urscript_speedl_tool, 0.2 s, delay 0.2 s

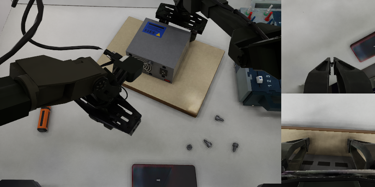R 97 637 532, -5 99 9, 90 8 -42, 71. L -87 517 187, 1 100 1, 82 0 -58, 3. Camera 677, -3 89 45, 100 4 0

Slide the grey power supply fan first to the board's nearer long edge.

speedl(in_tool([-0.060, -0.003, 0.001, -0.01, 0.02, 0.00]), a=5) # right
rq_move(0) # right
speedl(in_tool([0.000, 0.000, 0.000, 0.00, 0.00, 0.00]), a=5) # left
rq_move(255) # left
